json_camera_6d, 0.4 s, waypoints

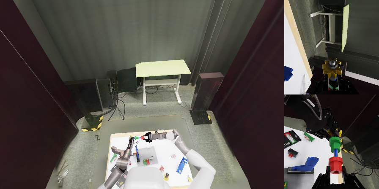R 21 395 1158, -86 23 46, -6 -93 36, 25. L -82 404 1146, 21 -40 89, -5 -92 -39, 20. Camera 1386, -3 -71 -71
{"right": {"position": [0.021, 0.395, 1.158], "rotation": [-0.515, -0.283, -0.809, -0.059, -0.930, 0.363], "gripper": 0.025}, "left": {"position": [-0.082, 0.404, 1.146], "rotation": [-0.977, -0.037, 0.208, -0.049, -0.917, -0.395], "gripper": 0.020}}

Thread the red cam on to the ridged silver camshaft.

{"right": {"position": [0.010, 0.395, 1.158], "rotation": [-0.507, -0.282, -0.815, -0.064, -0.930, 0.362], "gripper": 0.000}, "left": {"position": [-0.082, 0.403, 1.146], "rotation": [-0.978, -0.036, 0.205, -0.048, -0.919, -0.392], "gripper": 0.000}}
